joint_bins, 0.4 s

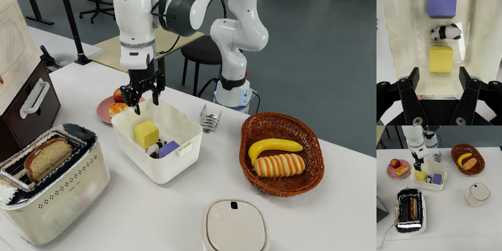R joints 3 3 -5 -114 1 117 -82, 566 -18 157, 0 1 -100, 98 -19 0, 69. Camera 1011 460 626, -62 -44 -65, -58 81 0

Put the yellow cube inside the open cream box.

128 126 128 136 128 118 128 196
